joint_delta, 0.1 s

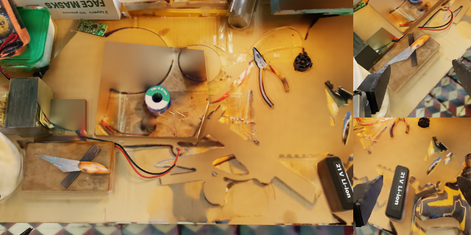R joints -96 55 55 123 23 -41 -29, 407 -311 154, 71 27 -65, 38 -93 3, 85. L joints 114 -37 -68 -129 -29 34 37, 348 290 195, 56 -39 -73, -66 -74 -12, 70. Camera 320 -16 845, 28 6 -96, 1 -100 -6

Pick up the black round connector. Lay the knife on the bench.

R559437434455542496539496 L479596523527480503506492
